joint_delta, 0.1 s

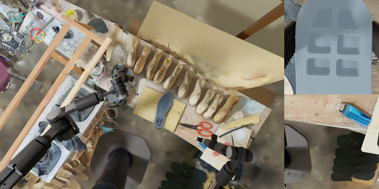R joints -59 63 89 -102 33 135 12, 449 -427 183, -5 0 -100, -5 -100 0, 75. L joints -141 -102 148 -45 -26 79 -43, 675 143 89, 22 3 -97, -10 -99 -6, 59. Camera 535 -17 1364, 4 1 -100, 33 -94 0

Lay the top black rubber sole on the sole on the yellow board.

R502499500502500500498500 L519506512454520510459489
